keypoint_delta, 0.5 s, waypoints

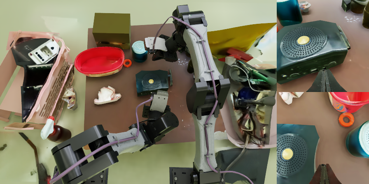R 69 712 408, -57 82 -7, -14 -2 99, 0. L 79 768 253, 15 43 89, 99 1 -17, 0. Camera 855, 0 94 34, 100 0 0

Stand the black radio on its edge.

R489570519505498477504503477 L497548520509493502501495503
